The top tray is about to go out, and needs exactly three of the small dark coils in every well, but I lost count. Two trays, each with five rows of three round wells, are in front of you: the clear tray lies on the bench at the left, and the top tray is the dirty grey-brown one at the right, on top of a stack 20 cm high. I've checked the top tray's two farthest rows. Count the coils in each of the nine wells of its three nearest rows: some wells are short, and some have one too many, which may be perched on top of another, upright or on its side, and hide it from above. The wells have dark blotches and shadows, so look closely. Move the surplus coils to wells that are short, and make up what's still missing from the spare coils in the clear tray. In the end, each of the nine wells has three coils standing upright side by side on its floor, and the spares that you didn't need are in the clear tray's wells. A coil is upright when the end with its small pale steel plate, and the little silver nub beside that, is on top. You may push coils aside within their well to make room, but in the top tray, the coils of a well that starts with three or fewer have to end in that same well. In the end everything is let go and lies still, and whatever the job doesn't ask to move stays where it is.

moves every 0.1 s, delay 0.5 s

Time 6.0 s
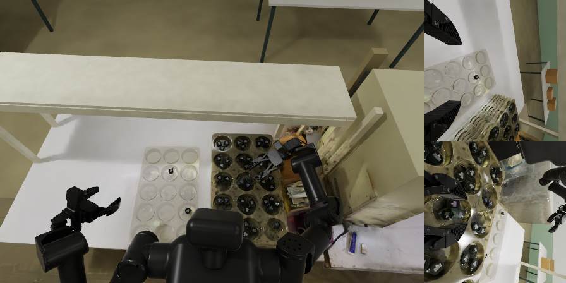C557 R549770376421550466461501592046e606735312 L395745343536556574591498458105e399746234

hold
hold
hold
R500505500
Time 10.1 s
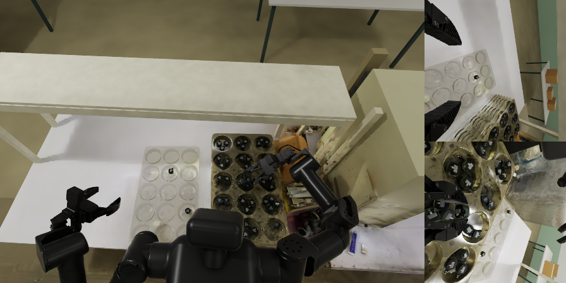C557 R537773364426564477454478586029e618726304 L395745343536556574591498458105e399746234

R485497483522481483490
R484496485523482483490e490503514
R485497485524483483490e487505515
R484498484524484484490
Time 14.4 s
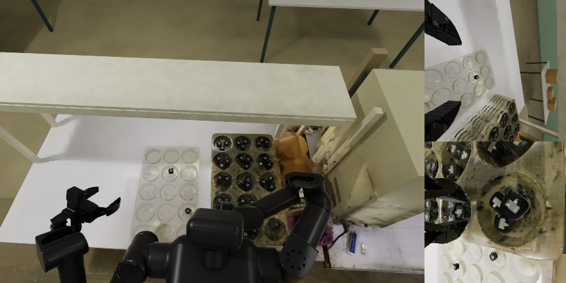C557 R515787340500591542400500501035e597714330 L395745343536556574591498458105e399746234

R499473501
R499468500e499474504
R499469493494506501500e496474506
R499473486488512501500
R498480479482517503500
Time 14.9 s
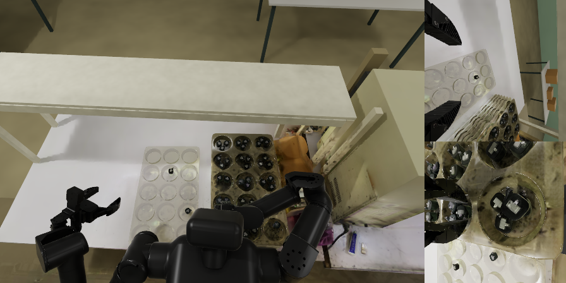C557 R515785340501591542400501501035e597711330 L395745343536556574591498458105e399746234

R497487473478520505500
R498493471476522507500e508505495
R498496470476522509500e515506490
R500497474479522510500
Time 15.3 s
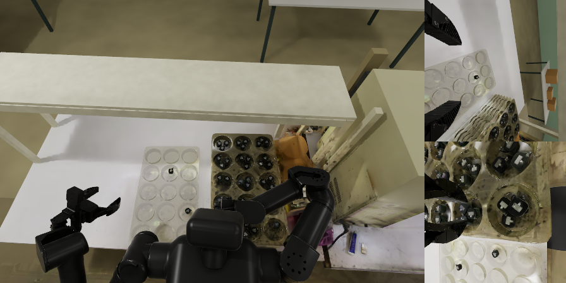C557 R516774336505595532401502510035e597706331 L395745343536556574591498458105e399746234

R500500471479521511500
R500502472483517510500
R499503476487513509500
R500505480492508506500e514510484
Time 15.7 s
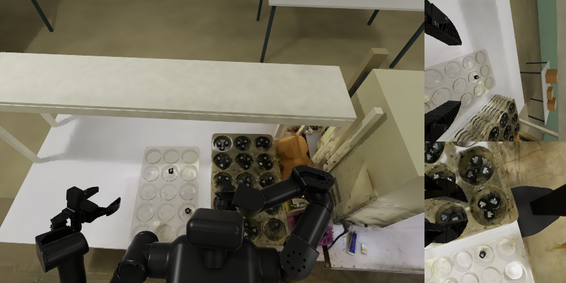C557 R515771323500600496408502540035e599709329 L395745343536556574591498458105e399746234

R501506485496504503500e508504491
R501506491
R501506494
R501504497
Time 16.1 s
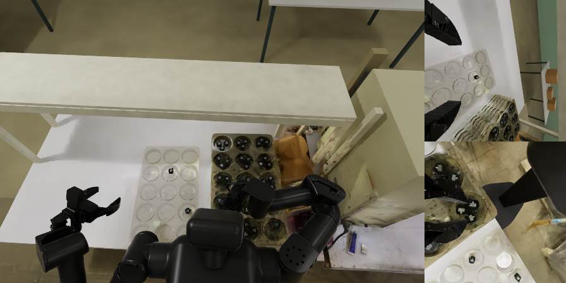C557 R515771313482595474421502561035e607716321 L395745343536556574591498458105e399746234

R501502498
R500500498
hold
hold
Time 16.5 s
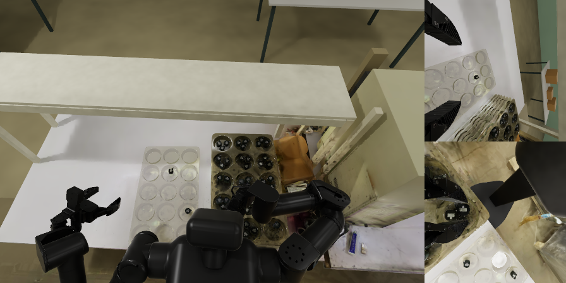C557 R515773309479594472423501564035e610718318 L395745343536556574591498458105e399746234

hold
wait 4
R500504499501500500512
R501509497501501500512
R502513496499501499509
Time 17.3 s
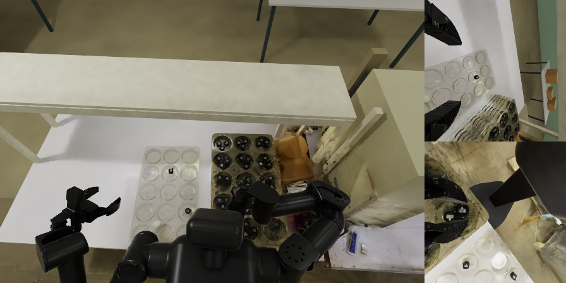C557 R515774309479594472423502564035e610719318 L395745343536556574591498458105e399746234

R502515497
R501513500
R501510499
R501507500
R501506500
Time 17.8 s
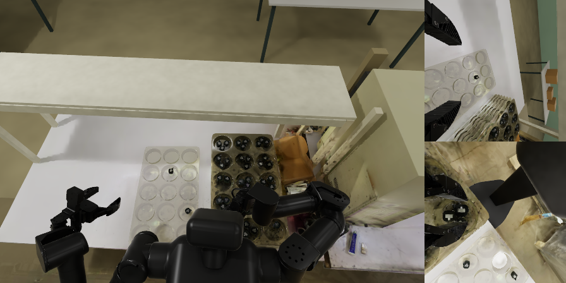C557 R515776308478594473423501564045e610719317 L395745343536556574591498458105e399746234

R501504501
R501502501
hold
hold
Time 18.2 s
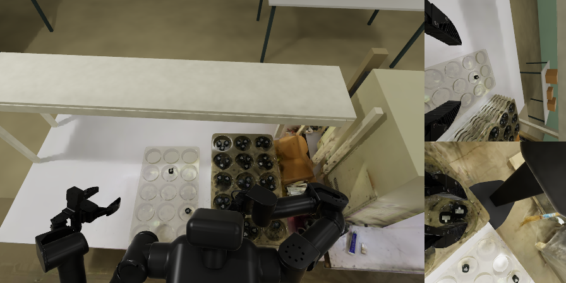C557 R515780307479594472423502564046e611721316 L395745343536556574591498458105e399746234

hold
hold
hold
R500500500500500500469
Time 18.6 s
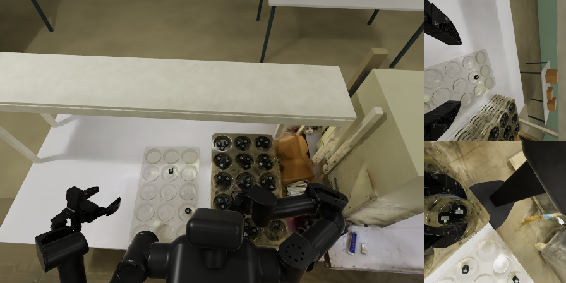C557 R515781308479594472424502564046e611721316 L395745343536556574591498458105e399746234

R500500500500500500469
R500500500500500500477
R500500500500500500487
R500500500500500500487
R500500500500500500487
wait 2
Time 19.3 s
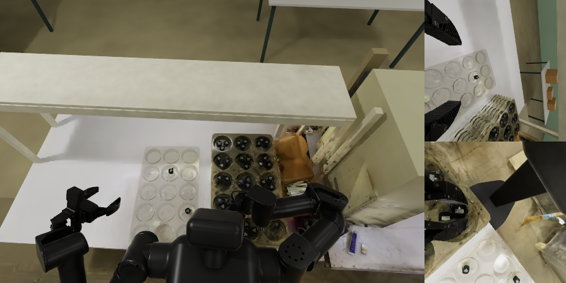C557 R515781308479594472424502564029e611721316 L395745343536556574591498458105e399746234

R500492500
R500484500
R503479501
R507479502501501501490
R522484504502508501490
R534488505502515500490
R544493505500523500490
R548496506501528500490
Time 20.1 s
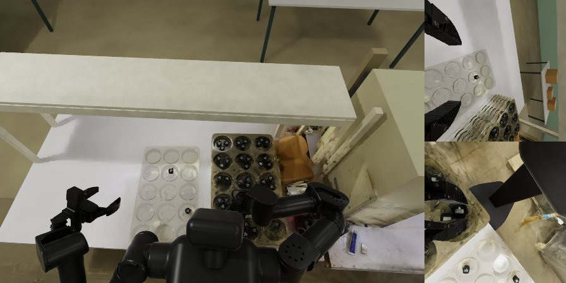C557 R516777307479594471424503565029e613719314 L395745343536556574591498458105e399746234

R552498507501530499490
R553499506501530499490
R552501507501530498490
R551503506500530498490
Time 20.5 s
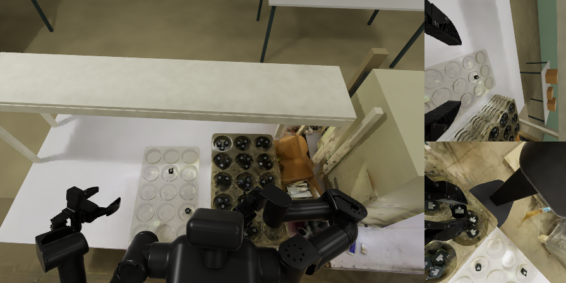C557 R528772309473594477438502579029e623712299 L395745343536556574591498458105e399746234

R542505505500522499490
R536507504500514499490e489465463
R524509501499507500490e492474482
R517510499498503499490
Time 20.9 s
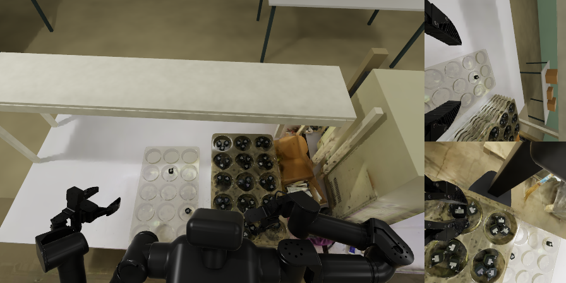C557 R549772312467594492478501598029e633697268 L395745343536556574591498458105e399746234

R507508500
R502506499
R500503499
hold
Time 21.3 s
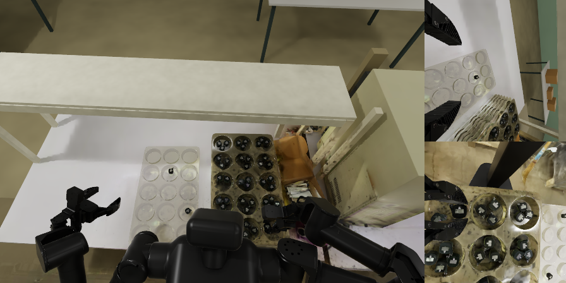C557 R564774313466594499500501600029e630684250 L395745343536556574591498458105e399746234

hold
hold
R500505501
R500509500500501501490
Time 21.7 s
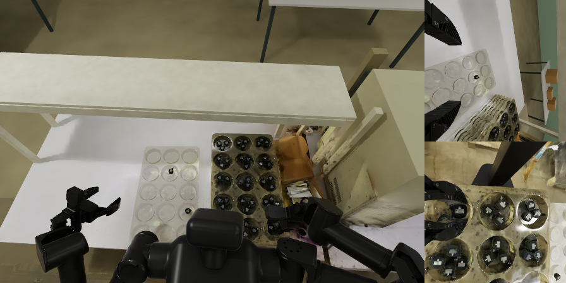C557 R566777313467594499501502600029e630682250 L395745343536556574591498458105e399746234

R500513498
R500515498
R499515499
R499515499
R500512499
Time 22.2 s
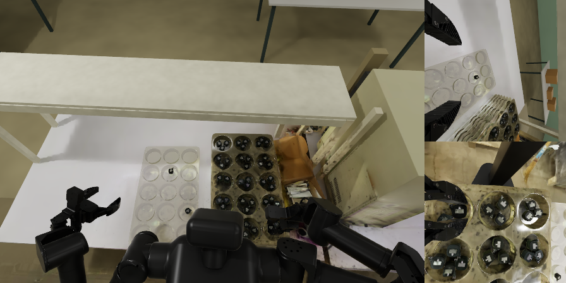C557 R566778314466594500502501600029e630682250 L395745343536556574591498458105e399746234

R500509498
R500507499
R500505499
R500503499e500497503
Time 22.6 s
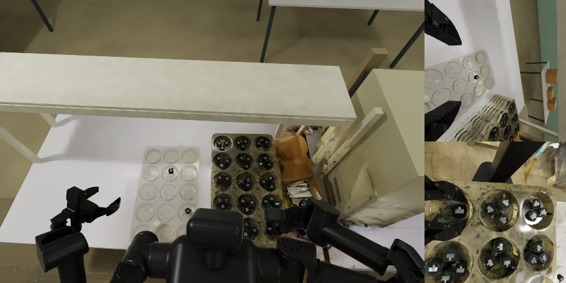C557 R566784314466594500502501600029e631684253 L395745343536556574591498458105e399746234

hold
hold
hold
hold
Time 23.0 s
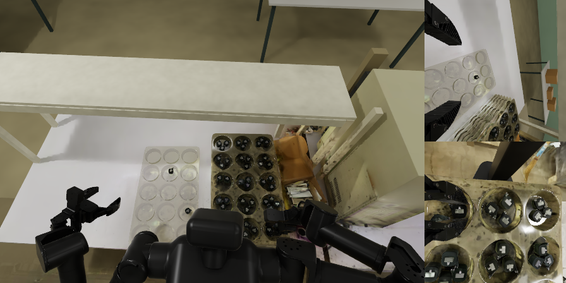C557 R566787313466594499502502600029e631685254 L395745343536556574591498458105e399746234

R501501499500501499514
R501501499500501499509
R500500499500500500506
R498499499
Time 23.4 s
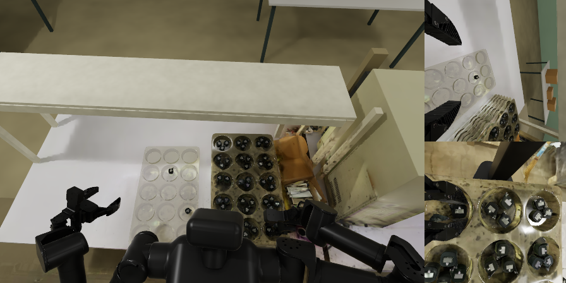C557 R566787314466594500501501600029e631685255 L395745343536556574591498458105e399746234

hold
hold
hold
R500491499
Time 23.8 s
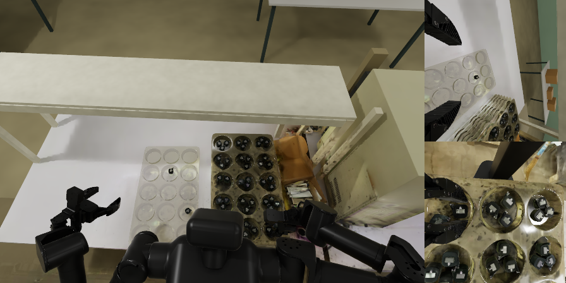C557 R566787314466594500502501600037e631685255 L395745343536556574591498458105e399746234

R500483500
R500474504
R500469505501498500500
R503476512502489500500
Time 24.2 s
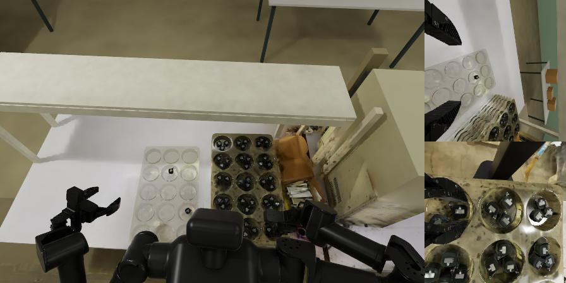C557 R566787313466594500502501600037e631684254 L395745343536556574591498458105e399746234

R504485518502481500500
R506492521501474500500
R505495522501468501500e508522534
R505498523501466501500e507531538
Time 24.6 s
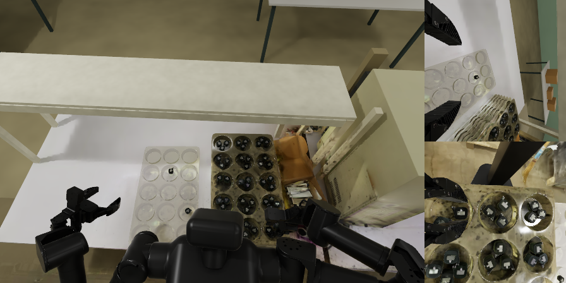C557 R566779312466594498501503600037e630683253 L395745343536556574591498458105e399746234

R506500522501466501500
R504500523501466501500
R505501524500466501500
R503501525500466502500
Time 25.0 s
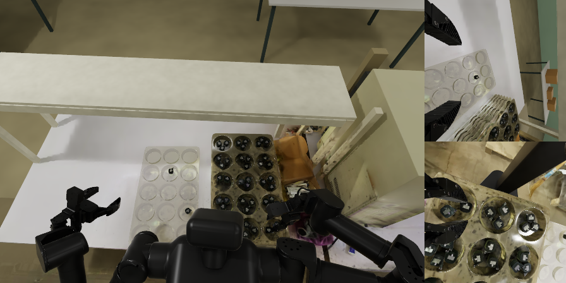C557 R567774319469594486464502593037e632688259 L395745343536556574591498458105e399746234

R503502526501467502500
R502503523502473502500
R502505520501479501500
R504506514500487500500
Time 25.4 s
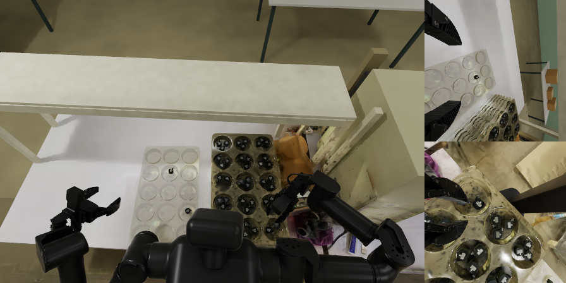C557 R570774325480593471422503562037e632704276 L395745343536556574591498458105e399746234

R504507512501493499500
R502507506
R501506503
R500503502e500492503
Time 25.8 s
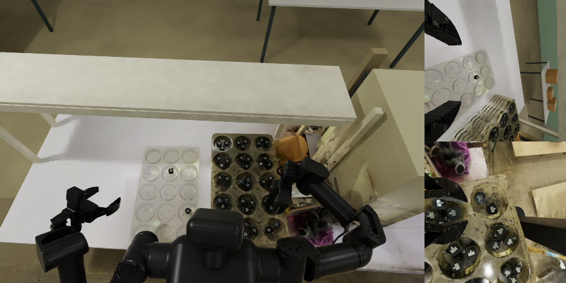C557 R572776333491593465403500525037e628716291 L395745343536556574591498458105e399746234

Re500492503
R502499502
R501499502
hold
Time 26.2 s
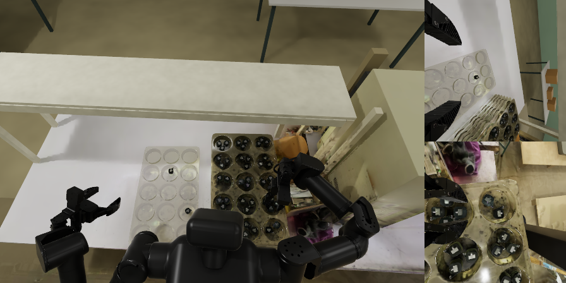C557 R573778336494594465402501520037e626715296 L395745343536556574591498458105e399746234

hold
hold
hold
R501505501500499500506
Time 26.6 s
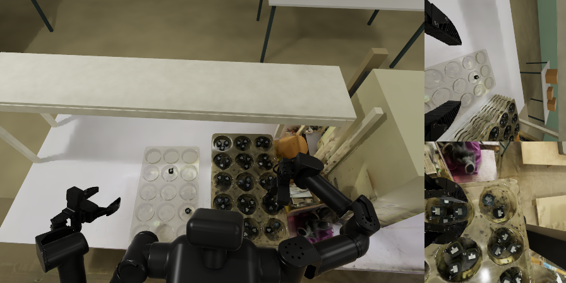C557 R572779336494594465402501519037e626714297 L395745343536556574591498458105e399746234

R501510502499497500506
R499515500
R499518499e498498505
R499515499e499495504
R502510500
R500507500
R499506500
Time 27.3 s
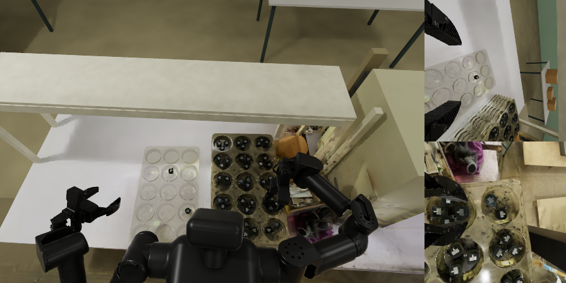C557 R573782337495594465401501517042e625714298 L395745343536556574591498458105e399746234

R499504499
R500502499e500495501
Re500495501
hold
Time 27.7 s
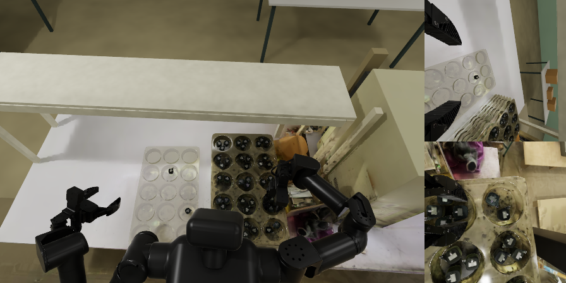C557 R573787337495593465401501517042e625714299 L395745343536556574591498458105e399746234

hold
hold
R500500500501500500473
R500500500500500500473
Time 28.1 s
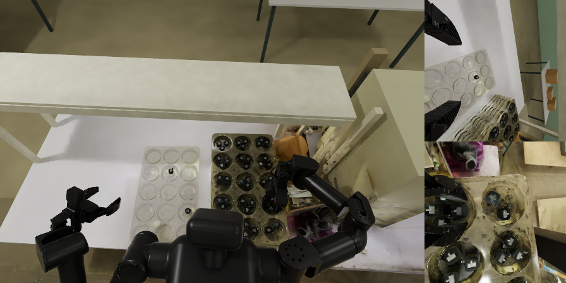C557 R573788337495593464401501517042e624714300 L395745343536556574591498458105e399746234

R499500500500500501479
R499500500500500500487
R499500500500500500487
R500500500500499500487
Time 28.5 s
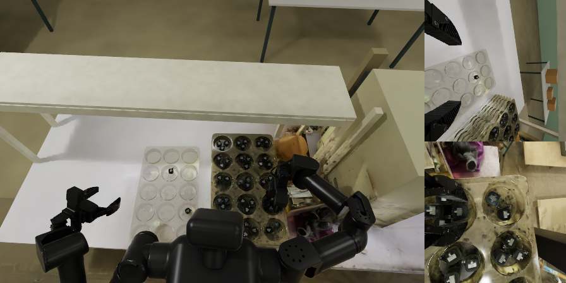C557 R573788337495593465401501517037e624713300 L395745343536556574591498458105e399746234

hold
hold
R500492500
R500484500
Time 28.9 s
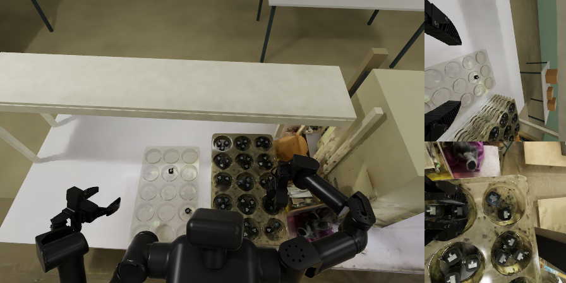C557 R573788337494593465401501517029e624713300 L395745343536556574591498458105e399746234

R500475501
R500470501
R500472498501498500490
R501475493501496500490e505483495
